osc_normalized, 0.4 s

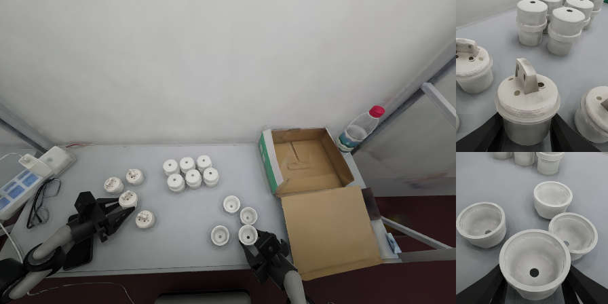R 365 -173 30, 70 54 -48, 62 -78 4, 47. L 466 180 30, 62 -67 -40, -72 -69 4, 39. Camera 299 -96 579, 53 -5 -84, -4 -100 3

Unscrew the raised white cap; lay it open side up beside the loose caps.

[-0.015, -0.024, -0.042, 0.005, 0.008, -0.008, 0.98, 0.007, 0.005, -0.032, 0.012, -0.026, 0.001, 1.00]
